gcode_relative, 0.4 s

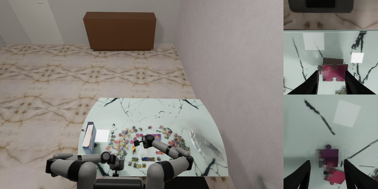R 409 -146 21, 1 0 -100, 97 25 1, 46. L 224 80 22, 1 1 -100, 0 100 1, 35. Camera -105 -69 1245, 67 -2 -74, 0 -100 3

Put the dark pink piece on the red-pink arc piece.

T1 G91 G1 X-0.3 Y-1.9 Z-5.8 A0.0 B0.0 C0.0 S46.5
T2 G91 G1 X0.1 Y1.3 Z-5.9 A0.0 B0.0 C0.0 S30.1
